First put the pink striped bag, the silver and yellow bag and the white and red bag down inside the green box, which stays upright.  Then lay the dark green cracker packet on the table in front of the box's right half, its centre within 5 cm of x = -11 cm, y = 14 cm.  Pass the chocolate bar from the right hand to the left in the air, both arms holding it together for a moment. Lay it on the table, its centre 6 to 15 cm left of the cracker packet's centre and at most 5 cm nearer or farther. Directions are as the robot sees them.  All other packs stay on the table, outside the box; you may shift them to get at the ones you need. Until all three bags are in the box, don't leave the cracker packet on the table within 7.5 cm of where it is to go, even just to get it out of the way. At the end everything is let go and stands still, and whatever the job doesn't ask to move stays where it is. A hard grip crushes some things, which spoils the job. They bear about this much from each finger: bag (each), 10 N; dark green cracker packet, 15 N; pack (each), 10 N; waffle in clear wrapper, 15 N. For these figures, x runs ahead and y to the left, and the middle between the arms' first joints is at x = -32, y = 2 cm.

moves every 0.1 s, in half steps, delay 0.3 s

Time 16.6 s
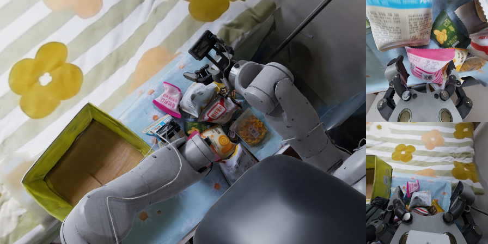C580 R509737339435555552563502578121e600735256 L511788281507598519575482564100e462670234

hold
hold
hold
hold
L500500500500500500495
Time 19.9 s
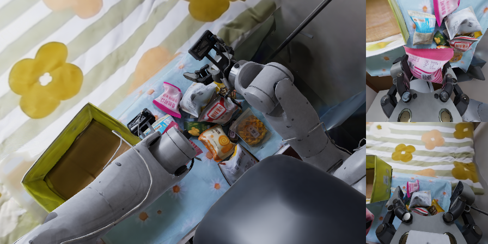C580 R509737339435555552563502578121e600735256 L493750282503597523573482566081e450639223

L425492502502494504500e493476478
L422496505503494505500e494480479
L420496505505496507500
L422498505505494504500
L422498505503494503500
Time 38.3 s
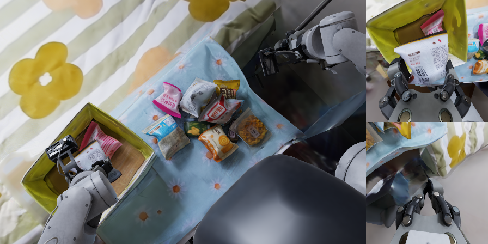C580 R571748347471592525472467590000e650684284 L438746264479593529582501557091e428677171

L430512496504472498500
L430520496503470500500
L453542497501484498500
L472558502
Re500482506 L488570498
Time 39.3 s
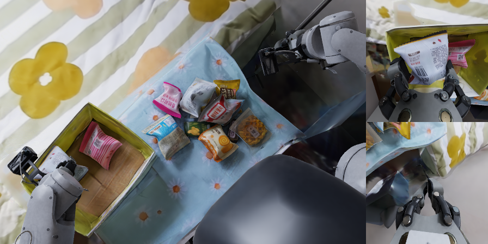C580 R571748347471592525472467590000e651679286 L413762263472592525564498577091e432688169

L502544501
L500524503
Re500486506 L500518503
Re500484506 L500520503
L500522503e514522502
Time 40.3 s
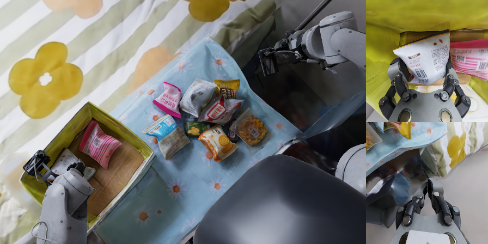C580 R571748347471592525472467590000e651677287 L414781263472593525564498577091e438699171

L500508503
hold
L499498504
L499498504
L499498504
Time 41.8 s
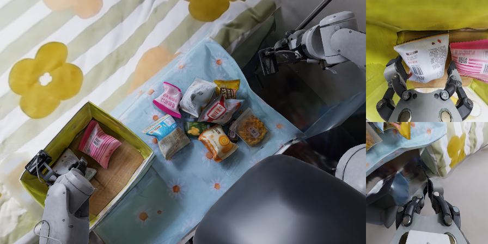C580 R571748347471592525472467590000e651676287 L414784263472593526563498577105e439701172

hold
L501472498
L501446498
L496412502
L495392503
L499384507
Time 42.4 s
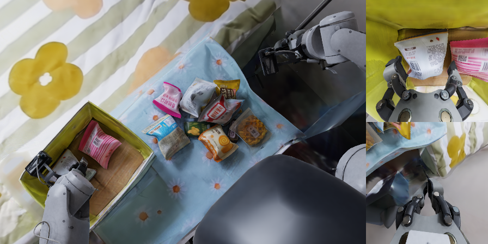C580 R571748347471592525472467590000e651676287 L415781262472593525563498578106e438700171

L508386509
L524420515502516501500e492482494
L533450520504530501500e499498492
L546480520506534500500
L551492520504538501500
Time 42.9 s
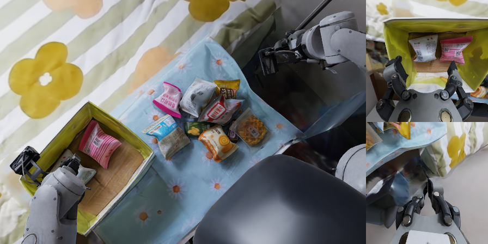C580 R571748347471592525472467590000e651676287 L417757264473593526564498576106e433690169

L556500521504538501495
L557504522504538498495
L559504524504538498494
L562504526506538500500
L565504526506540500500
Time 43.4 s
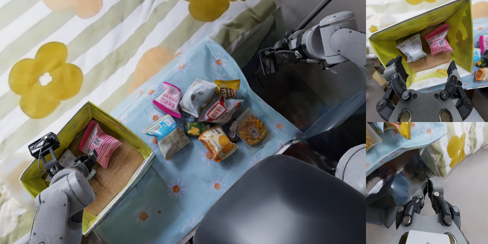C580 R571748347471592525472467590000e651676287 L429752270483591538586495551103e433690167

L563504525504540501500
L560504525504538501495e507518516
L560502528506540500495e509518521
L562504526504538498495
L559504526506536500500
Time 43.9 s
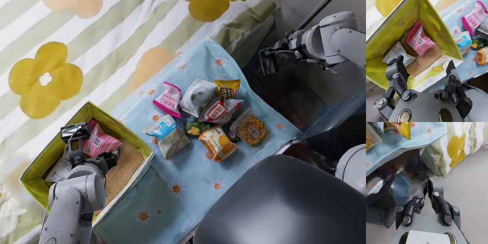C580 R571748347471592525472467590000e651676287 L445752276498589545598493518098e433691170

L560502528506538500500
L558502528504540501500
L556502529504538501495
L558502528506538500495
L559504526506538500495
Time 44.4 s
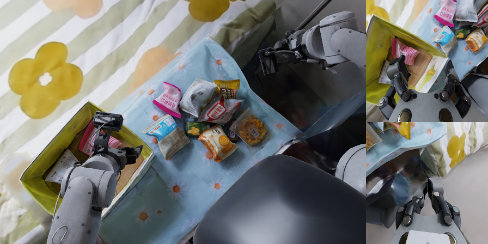C580 R571748347471592525472467590000e651676287 L460753282514587547599492485093e435694175

L558504528506538500500
L558504528504538501500
L556504527504538501500
L556506527506540500495e521512549
L553508527506538500495e524512549
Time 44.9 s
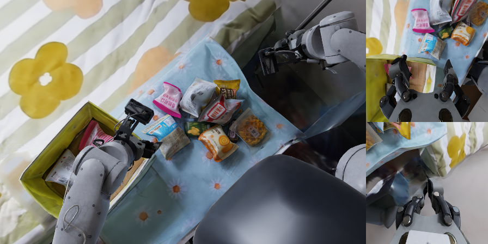C580 R571748347471592525472467590000e651676287 L477754289533585542585493448087e437696186

L558508528506530500500
L562510529503524500500
L565512529502520501500
L564514530502518501500
L565518529503518500500
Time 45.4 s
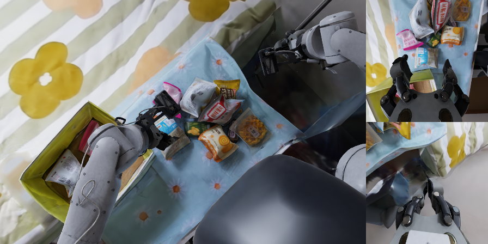C580 R571748347471592525472467590000e651676287 L492755295545583533564496424082e442698198

L565520529503518500500
L538512517502512501500
L532510514502510501500
L533512517502510501500
L541512516500512500500
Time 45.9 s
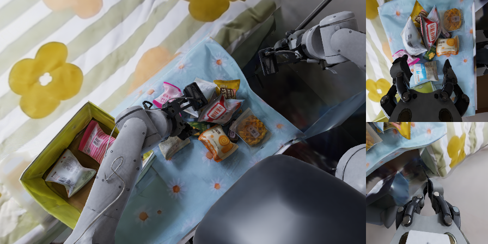C580 R571748347471592525472467590000e651676287 L508759301550582527551497414082e451699210

L522508511500506500500
L515508510502504501500
L516508509502506501500
L522506508500508500500e510484522
L515506507e506482521
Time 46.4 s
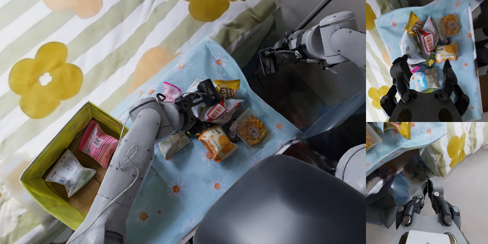C580 R571748347471592525472467590000e651676287 L516761305552582524545498411082e456699216

L508506506500504503500
L510506506
L512504508502504501500
L513504506
L506504502500504503500
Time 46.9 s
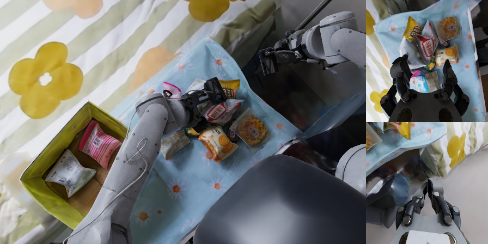C580 R571748347471592525472467590000e651676287 L520763306553581523541498409082e458698219

Le497484510
Le494484508
L493502502
L496502502
hold
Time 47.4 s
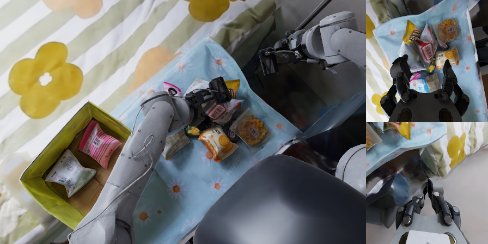C580 R571748347471592525472467590000e651676287 L523763307554582521539499408082e460697221

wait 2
L507514504
L516530506
L530548507
L535556508497500497500
L526538504
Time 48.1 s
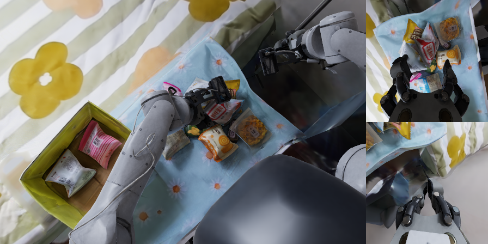C580 R571748347471592525472467590000e651676287 L522765308553582522539500408082e461696223

L521534502
L522534505
L524536502e528498516
L514522502e515492513
L506518502
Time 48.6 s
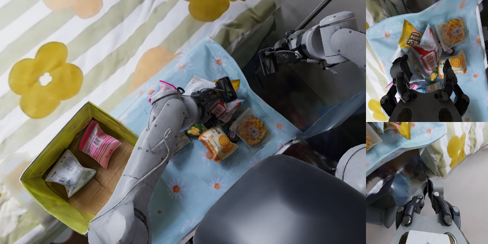C580 R571748347471592525472467590000e651676287 L528775311553582521539499408082e469699226

L508516506
L512516505
L513516500
L511514499
L511514499
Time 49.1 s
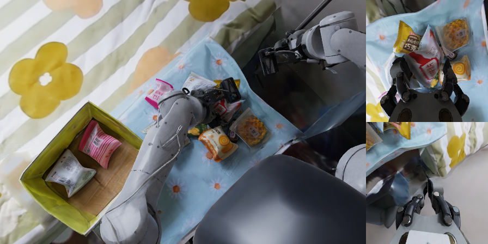C580 R571748347471592525472467590000e651676287 L531780312553582521539498408082e474698229

L510514501
L508512499
L504506498500500500495
L503504497500500500495
hold
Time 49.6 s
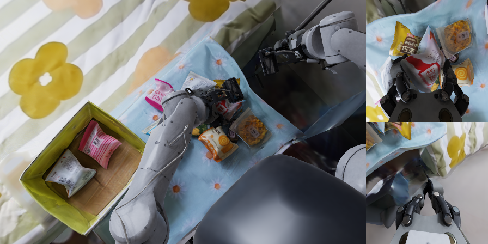C580 R571748347471592525472467590000e651676287 L534783313554582521539498408082e479699230

L500504497
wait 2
L498500499500500500495
L500500500500500500495
L500500500500500500494
L500500500500500500494
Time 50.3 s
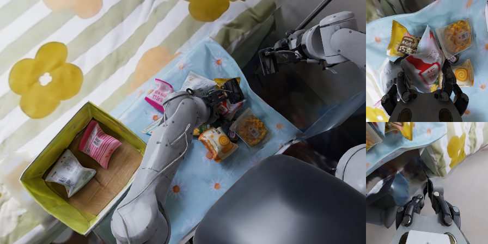C580 R571748347471592525472467590000e651676287 L534784312554582521539498408077e479699230

L502500501500500500494
L502500501500500500494
L503500500500500500494
L501500498501500498494
L501500498500500500494
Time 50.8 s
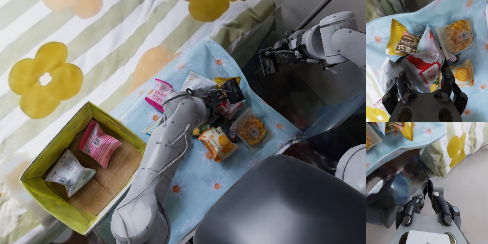C580 R571748347471592525472467590000e651676287 L534784312553582521539498408071e479699230

L497500500500500500507e499492504
hold
L497498503
hold
hold
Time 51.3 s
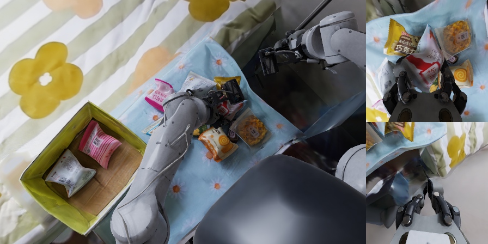C580 R571748347471592525472467590000e651676287 L535784312554581521539498408069e479699230

hold
hold
hold
L500492500
L500484500
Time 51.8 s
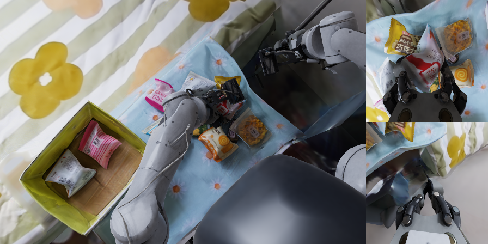C580 R571748347471592525472467590000e651676287 L534784312554582521539499408069e478698230

L494458498
L488436498
L492448501
L486450498
L479440490500498500500
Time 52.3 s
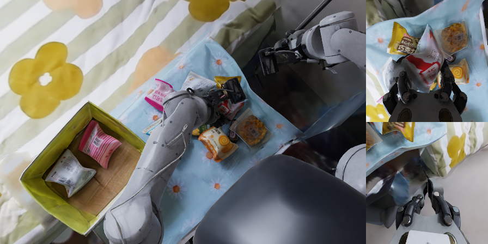C580 R571748347471592525472467590000e651676287 L534778312554582521539498408069e475697230

L477436493
R492504494e497486510 L472440490500494500500
R483506486498498499500e493484518 L463440485499492502500
R478510476495496496500 L457438482499492502500
R469512471495496496500 L456440481499492502500
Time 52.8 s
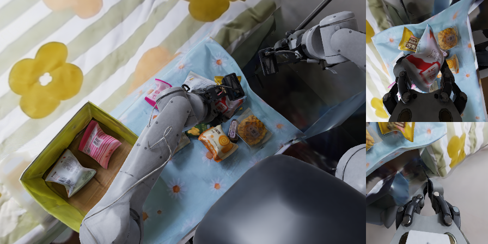C580 R570748347471592526472466590000e651676287 L531764310553582522540498408069e464693227

R460516464495496493500 L456442478502492501500
R465514467497496495500 L463454485502492501500
R459516462495494496500 L459460481499492502500
R452520454494494495500 L453460476499492502500
R446522449494492492500 L440462472500490503500
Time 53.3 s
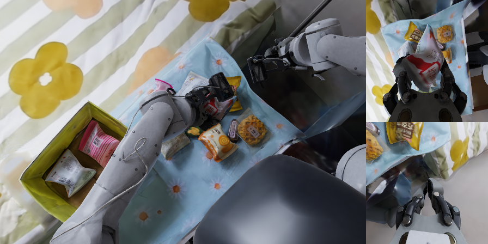C580 R564750342473594523471469591000e648673293 L522751305551582524546498411069e453688221

R446522449494492492500 L439468470500490503500
R446522449494492492500 L436478467499490502500
R446522449494492492500 L433484467500490500500
R446522449494492492500 L432492466499490502500e470504443
R448522450494492492500 L432496466499492502500e473506443
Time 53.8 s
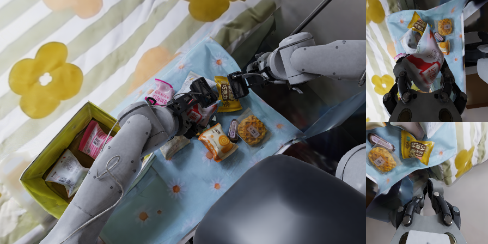C580 R551754331476596517466475591000e637667306 L509742298548583528554497416069e442684211

R449522452494494492500 L436500464500492500500
R445520453495494493500 L433500464499490502500
R445522453495492493500e401474537 L436500464499490502500
R446524452494492495500e398474531 L437500463499492502500
R451528461495492493500 L436502461499492502500
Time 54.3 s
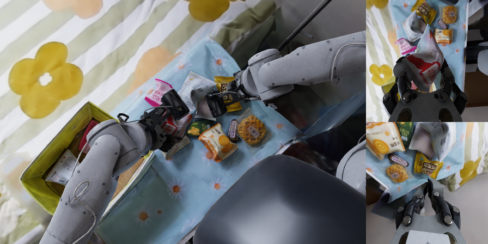C580 R539759320481597511462482591000e621663318 L494740291545584530559497420069e435683199

R453534463495494493500 L435500463500492500500
R462550465497496495500 L435500463500490500500
R469560468e412508504 L435502463499490502500
R484570476e421508501 L437502463499492502500e496500449
R493572486 L436500464497490500500e497500451
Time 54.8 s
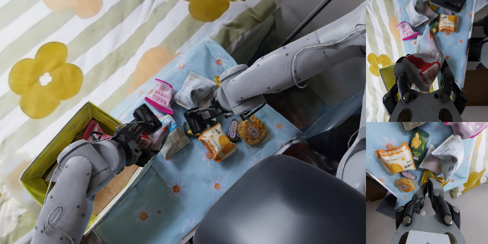C580 R525767309485599505457489590000e596661325 L477740281541585533566498425069e430681184

R499574489 L435502463497490500500
R500574487e443524493 L433502462499490502500
R506566487e442516491 L432504463499490502500
R509556489 L433506464499490502500
R520534467 L441524468499490502500
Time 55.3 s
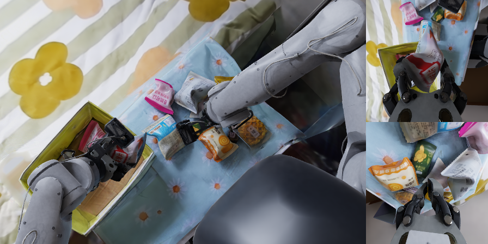C580 R521783304485599504457490590000e580666325 L461740272538586535571497430069e429679172

R530516446e471498494 L448542469499492502500
R534504432e465488492 L467560477
R533500436 L482570484
R530498436 L498576490
R534500432 L504578493
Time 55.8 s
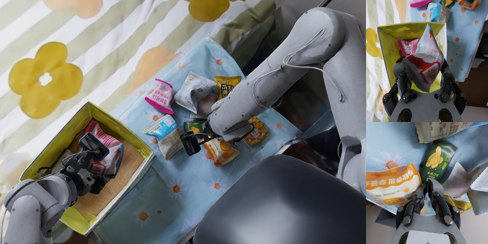C580 R524792296486599505457490590000e571669323 L447745265534586538576499435069e429678164

R533492433e462492489 L502578494
R530482439e458480488 L502578494
R515454476 L504568493
R507434504 L505558494
R500426521 L501552496
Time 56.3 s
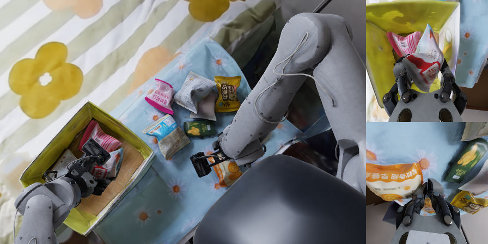C580 R532791281486599504458490590000e566667322 L445763264533586538576499435069e431685165

R516440534500488500514 L503562497
R531452547498474499509e540418500 L502572494
R540464561500470497514e545422496 L504550493
R542470565500472497507 L502520494
R545474562500474497513
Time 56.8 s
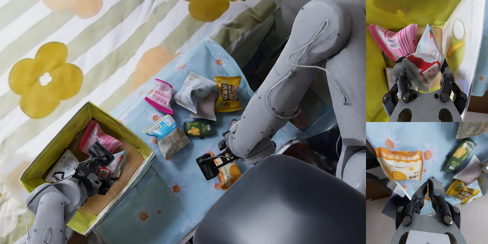C580 R536777282487599501449492586006e570654322 L445778264534586538576499435069e433690168

R545476562500474497509
R546476560500472497514 Le493488505
R546476563501472498509 Le493486505
R545474564501474498513e551462486 L495500496
R545476564500474497509e551468486
